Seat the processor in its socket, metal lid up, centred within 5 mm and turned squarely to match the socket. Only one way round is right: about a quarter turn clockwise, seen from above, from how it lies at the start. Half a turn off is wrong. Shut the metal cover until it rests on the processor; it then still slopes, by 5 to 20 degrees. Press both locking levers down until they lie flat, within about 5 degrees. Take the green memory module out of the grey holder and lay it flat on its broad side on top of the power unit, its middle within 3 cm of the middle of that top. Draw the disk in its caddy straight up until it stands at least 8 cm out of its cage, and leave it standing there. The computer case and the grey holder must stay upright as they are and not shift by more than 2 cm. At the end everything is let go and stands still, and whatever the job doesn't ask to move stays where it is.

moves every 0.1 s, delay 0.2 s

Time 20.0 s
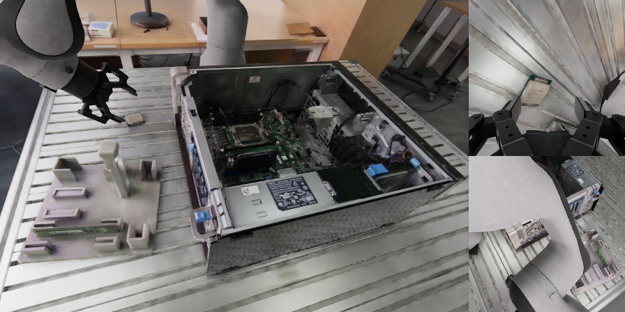C548 R444608379546581537521450584068e476461394

R505496499477466504500
R504496499478467504500
R504497499479469504500
R504497499481471505500
R504497499480471505500
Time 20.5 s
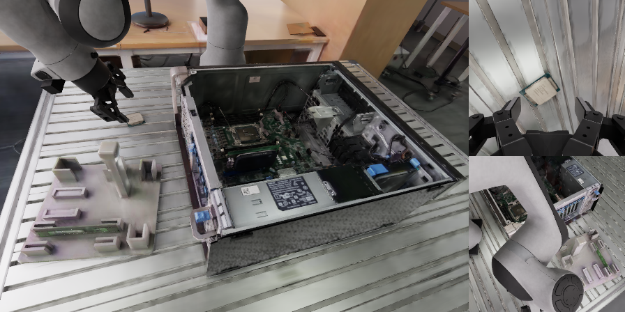C548 R444608378529591530488472595068e481456401

R504498499480469506500
R505505500476468511500
R506512502473468515500
R507515505478477514500
R508516508486486510500
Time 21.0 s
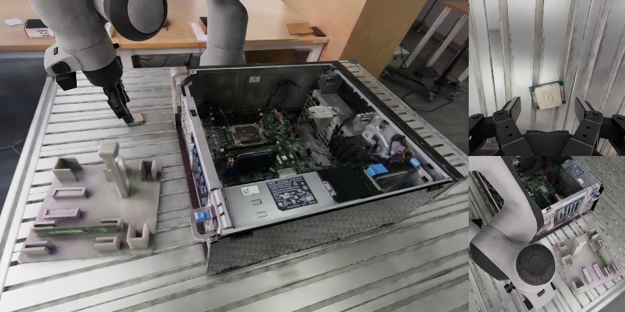C548 R444611376507599509452496588068e485453407

R503515507493493506500
R497515503497496504500
R494513502499498502500
R494510502
R494508501
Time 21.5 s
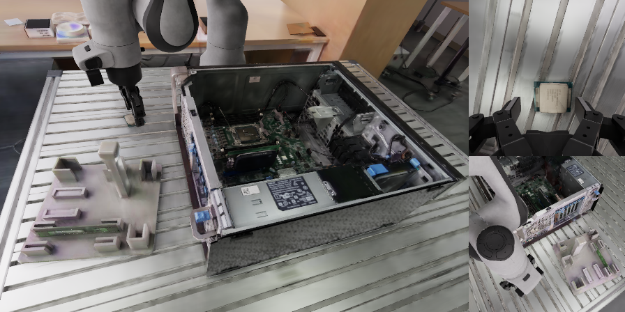C548 R447615377500600500445500584068e484453406

R494505500
R494504499
R494504499
R494504499
R496504499
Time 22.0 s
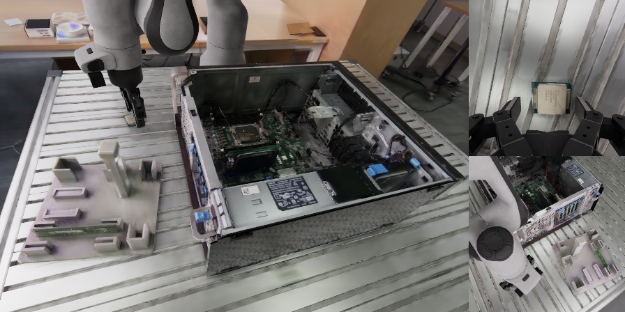C548 R446616378500600500445500583068e483454405

R497503499
hold
hold
hold
hold
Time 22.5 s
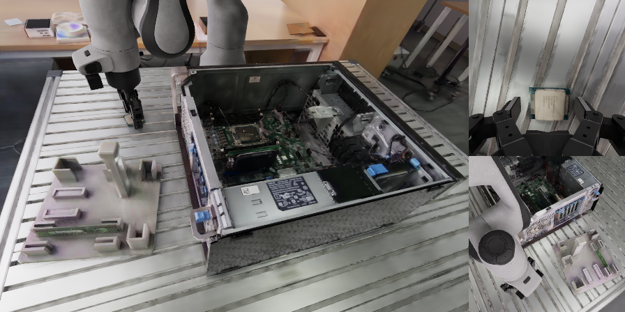C548 R445617378500600500445500583068e481455403

hold
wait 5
R501498500499500500460
R501499500499500500460
R501499501500500500460
R501499502500500500460
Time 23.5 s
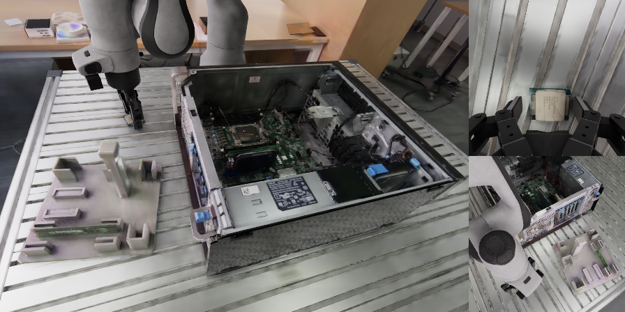C548 R445617377500600500445500583055e481455403

R502501501500500500460
R502501501500500500460
R502501501500500500460
hold
hold
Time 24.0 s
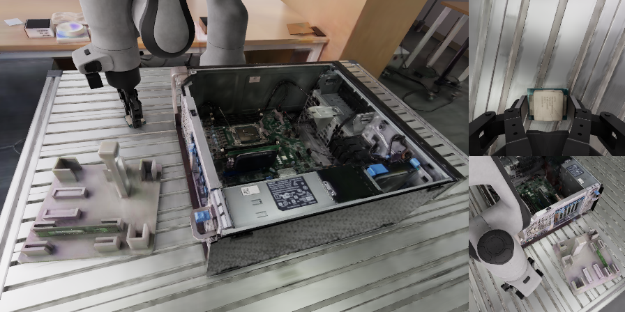C548 R445617377500600500444500583051e481455404

hold
hold
R498491500502500499490
R497482498503500497490
R493466492507500492490
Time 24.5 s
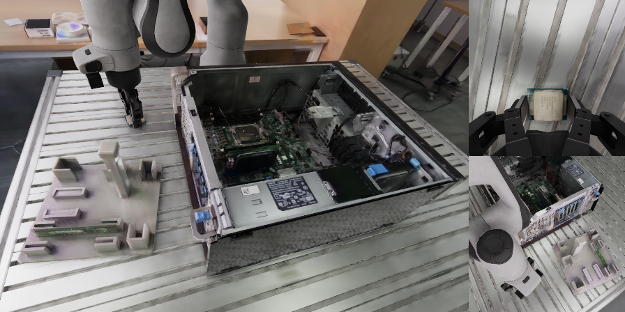C548 R445617378499600500445500583051e482454405

R489451483509500488490
R490456482507501491490
R492467486504501495490
R497482495503501498490
R502492500503501499490
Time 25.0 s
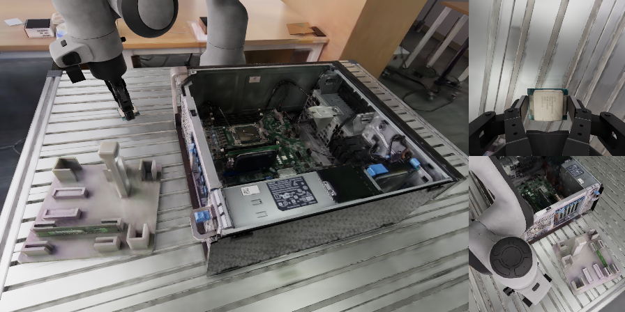C548 R441606374509599507444500583051e487451412

R502496501503501499490
R502496501
R500495500
R499495499
R499496498
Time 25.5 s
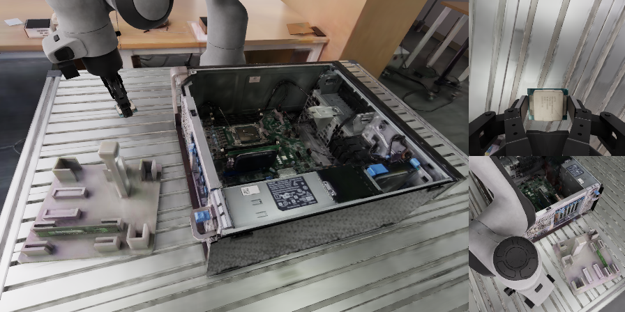C548 R442605375510599509444498583051e488450414

R499497499
hold
hold
hold
hold
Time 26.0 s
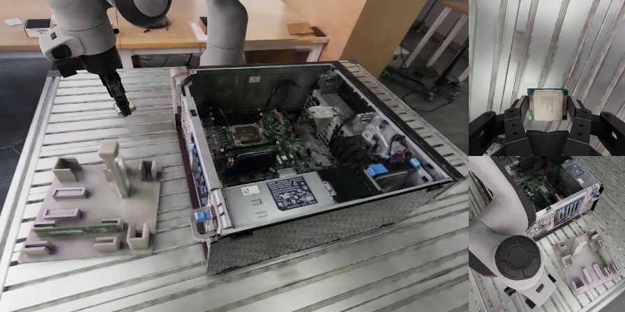C548 R442604375510599509445498583051e489450416

hold
R498479496504510499490
R496457491508520498490
R495438484510528498490
R496426478510533500490
R506429473509535503490
R516436471509535506490
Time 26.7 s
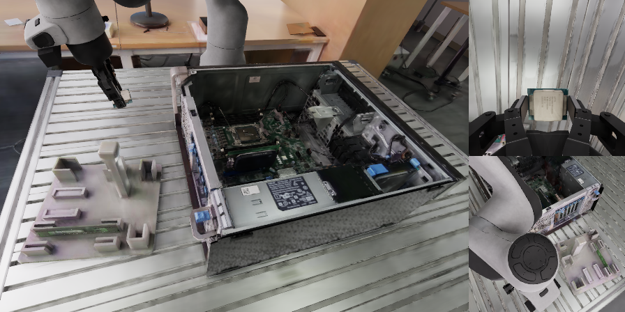C548 R441591372516597516466490593051e492449422

R528446469509536510490
R537453467510536513490
R544459467509536515490
R548462468509536515490
R552468475507535515490
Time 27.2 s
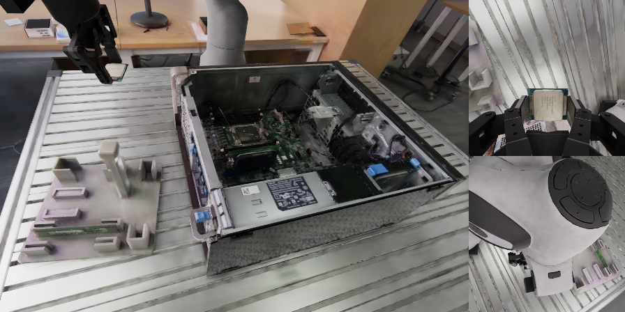C548 R452568360512597521519477595051e501448434

R554472480506534514490
R559479488504533513490
R564485494502531511490
R571493502499529509490
R576499510498528508490
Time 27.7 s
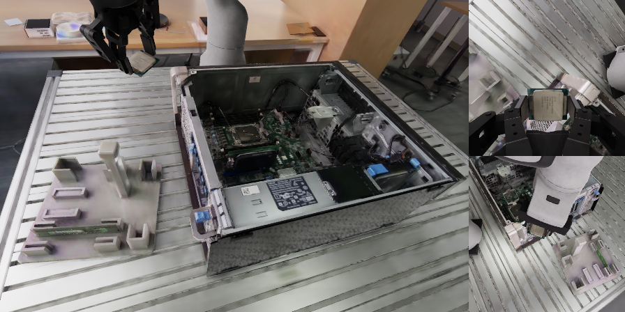C548 R471558354503597526560478577051e509449441

R579504517497527507490
R580505521496526507490
R578507522496526507490
R576508522495525508490
R568516521495523507490
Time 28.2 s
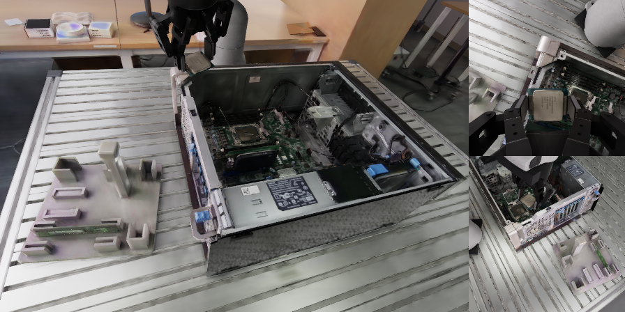C548 R499558358499597524584487553051e515452452

R561522520496520506490
R549536518496516505490
R540547514496513504490
R529561512496509502490
R521571511497506501490
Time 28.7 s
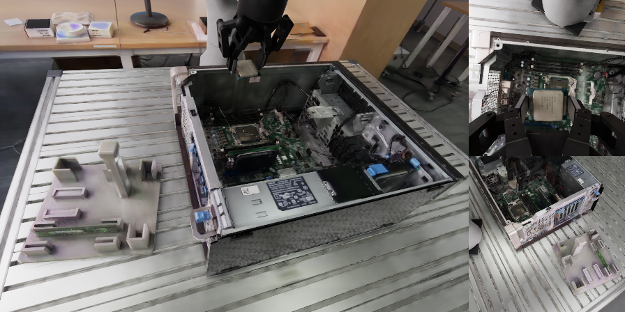C548 R517565364494597522594498535051e519455459

R516576510498504500490
R514578509
R513569507499502497490
R512560505499502496490
R510552502498502496490
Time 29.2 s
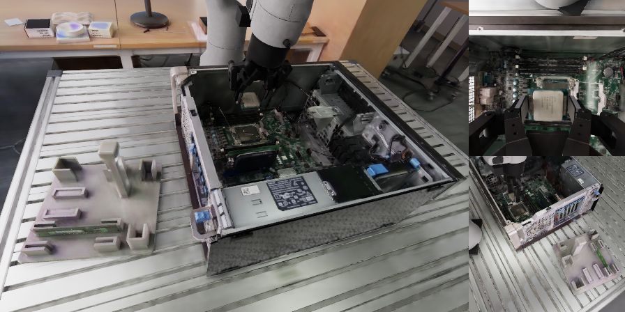C548 R521588368491598517595503532051e519452449

R508547500497502495490
R507534500498502496490
R505523500499502497490
R504514500
R503508498
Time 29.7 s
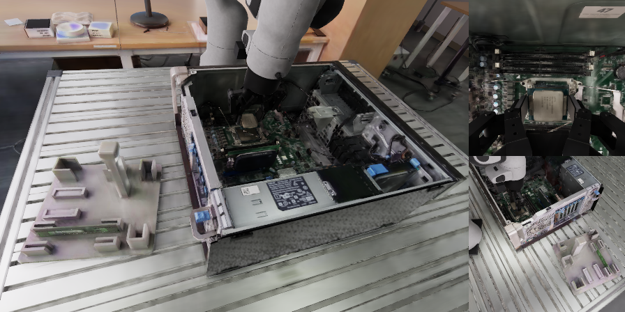C548 R523601369494599515595501531051e517449433

R502506498
R502505498
R502505499
R502504500
R501503500
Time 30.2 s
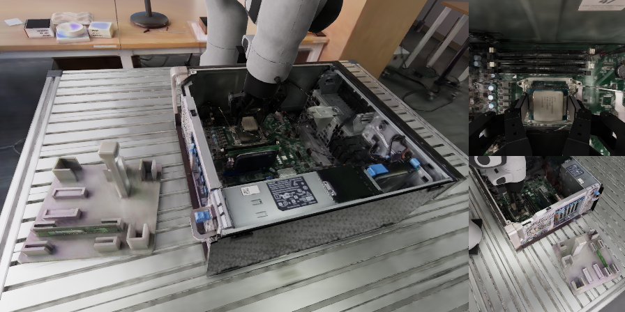C548 R523603369494599514595502530051e517448429

hold
hold
hold
hold
hold
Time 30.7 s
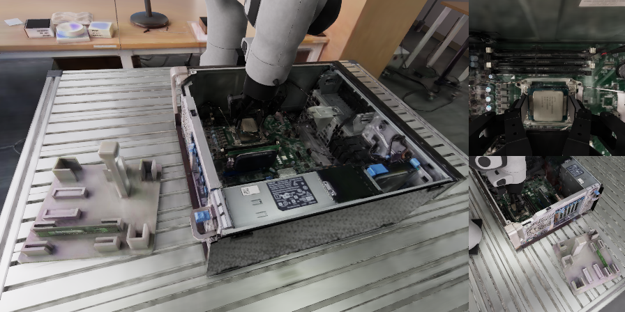C548 R523604369495599515596501529051e517448427

hold
hold
R501502499499499499490
R501506499
R501509499498499499490
R500511500498499499490
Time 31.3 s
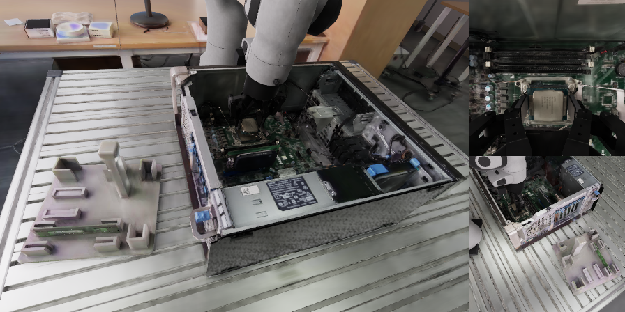C548 R524604368495599513596501529051e517449425

R499513502
R498514504
R497511504
R497508504
R497505504
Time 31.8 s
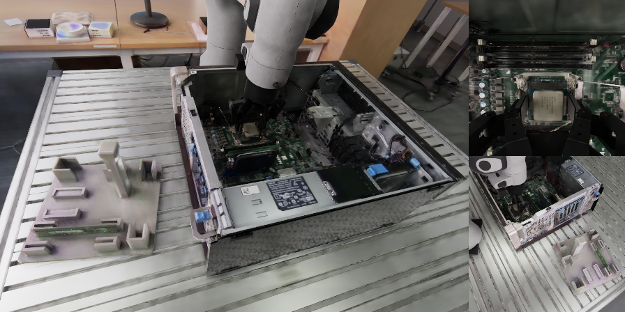C548 R524607367497599511596500529051e516449421

R497504503
R497503502
R497502502
R497502503
R498502503
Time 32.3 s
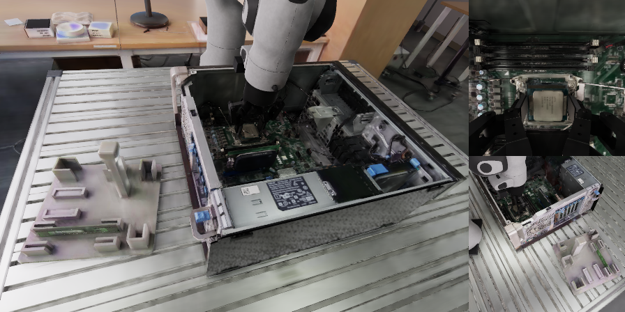C548 R524608367497599512595500530051e515449419

R498501502
hold
hold
hold
hold
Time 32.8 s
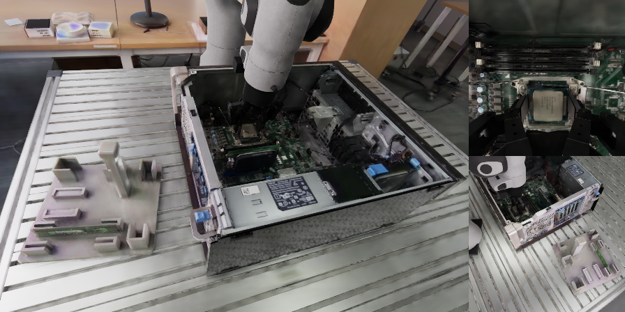C548 R524608368496599512595500530051e515449419

R500500499500500499514
R500500499500500499507
R500500500500500500507
hold
hold
hold
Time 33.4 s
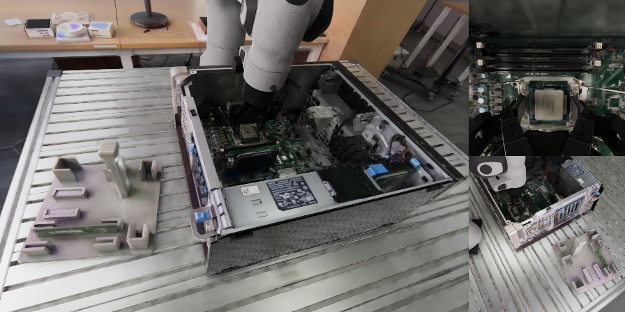C548 R523608368496599512596500529057e515449420

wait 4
R501491499
R502483498
R504468498501500500500
R507454497502499500500
R514447497502499501483
R519444499502499501483
R526455504501499500486
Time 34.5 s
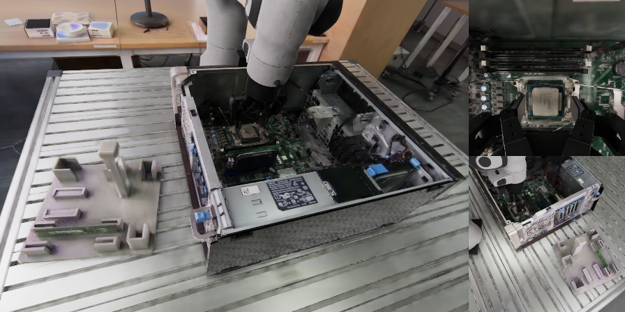C548 R526599368495599516595500530049e517449432

R530467509
R529479511
R526487512
R523492511
R521494510
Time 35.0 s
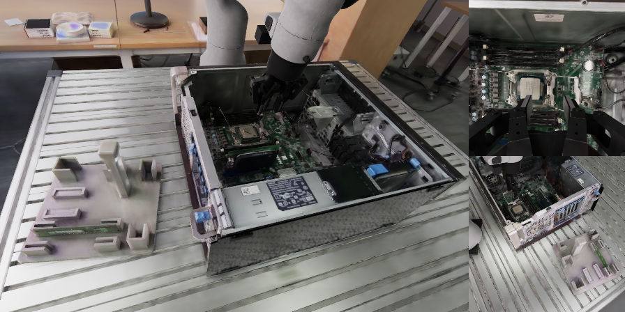C548 R535590370494599516595501533040e518451446

R519495508e506504513
R517495507e506504512
R516494507
R513494506501503500500
R513494505501503500500
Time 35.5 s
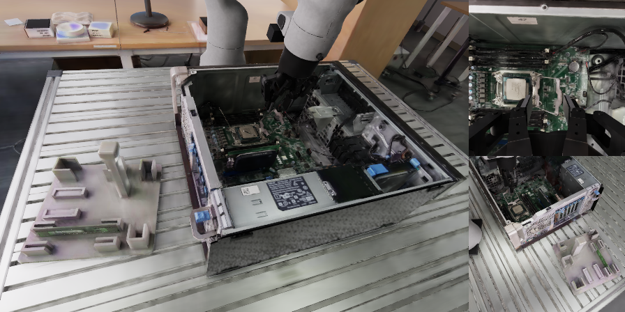C548 R540590372494599516594500533040e518451448

R512494505
R510495504
R508495504
R507496504
R506496504
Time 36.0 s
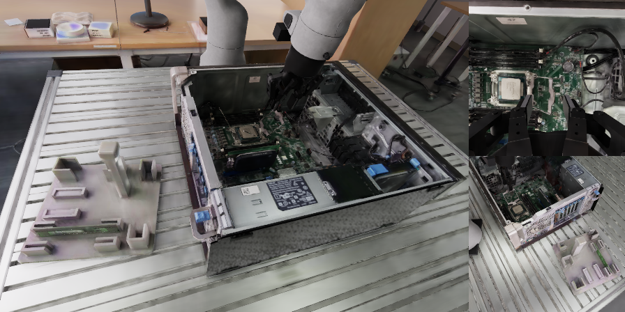C548 R542589372493598516595501533040e519451449

R506496504
R506496504
R504496503
R502496501
R500497500
hold
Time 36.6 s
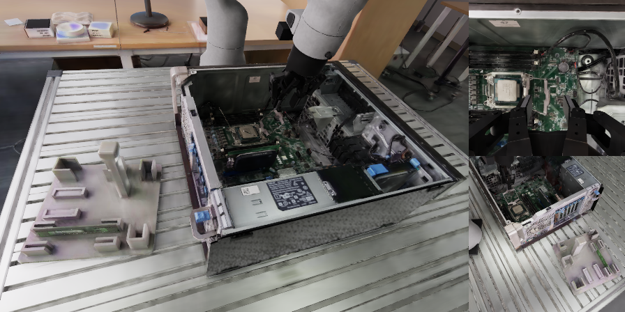C548 R544588373495598517595500530040e519452450

hold
hold
hold
hold
hold
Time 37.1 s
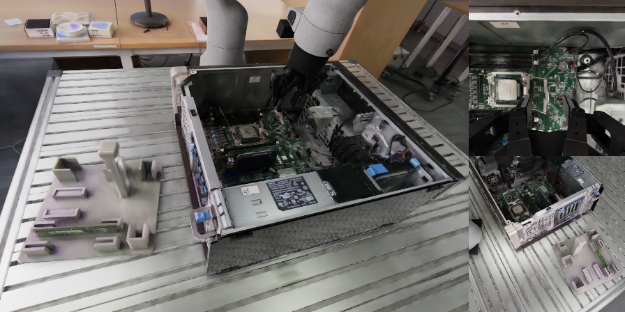C548 R544588373494598517595500530040e520452450

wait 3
R499511501
R499521501
R500530500
R500536499
R493527496
R486517493
R478505489
R471498486
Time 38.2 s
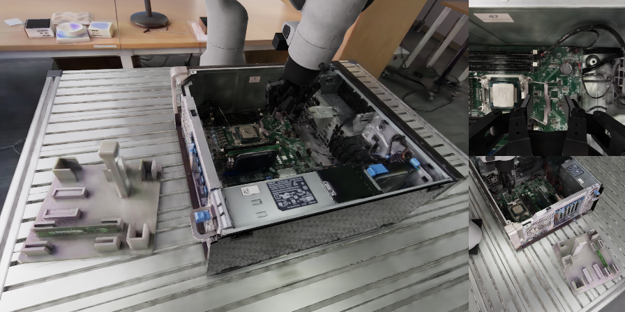C548 R543596374494598517596500529040e520450443

R465495484499497500484
R461494484499497500484
R461496486499497501487
R462499488499496501500
R466505490499496501500
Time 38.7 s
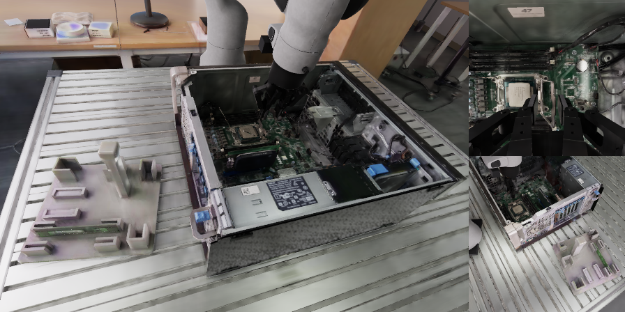C548 R534595370496598517596499527024e520450439

R469510490499496501500
R472515490499496501500
R476519491500496500500
R479519492500497499500
R481518492500497498500
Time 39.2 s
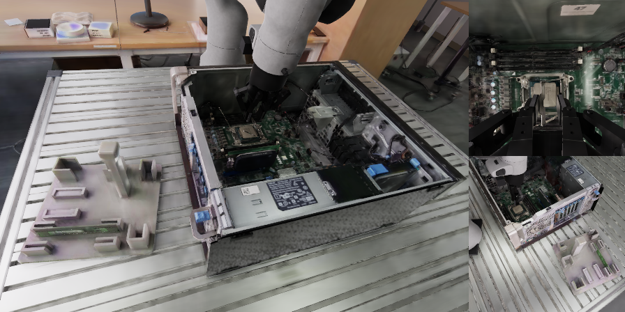C548 R523598367494598516596501527024e520449435

R480513492500497499500
R479509491501496499500
R471498489502496505500
R463489486504495510500e506501495
R458484485505496515476
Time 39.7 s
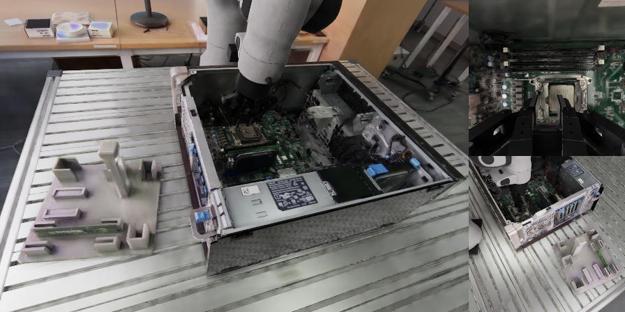C548 R517601366493598517596502528024e519449429

R458482486505497518476
R466485489504498516479
R471489496503498514490
R475493501502498513500
R476495504502498512500
